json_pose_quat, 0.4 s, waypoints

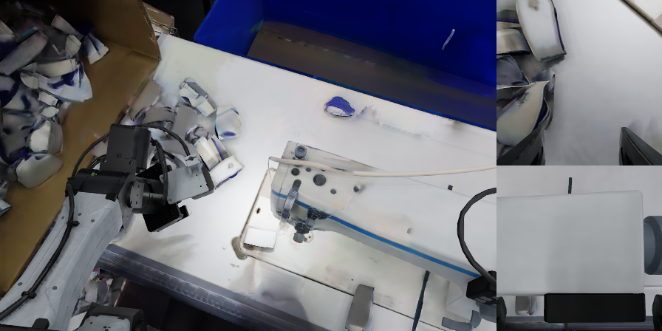R 273 -275 309, 47 0 -89, 1 -100 0, 98. L 259 244 85, 39 -23 -89, -72 -69 -14, 51. Camera 46 27 812, 40 15 -90, 36 -93 0
{"right": {"position": [0.273, -0.275, 0.309], "rotation": [0.001, -0.971, -0.005, -0.240], "gripper": 0.098}, "left": {"position": [0.259, 0.244, 0.085], "rotation": [0.024, 0.888, -0.396, 0.231], "gripper": 0.051}}

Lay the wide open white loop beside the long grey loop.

{"left": {"position": [0.302, 0.306, 0.101], "rotation": [0.039, 0.771, -0.602, 0.205], "gripper": 0.050}}
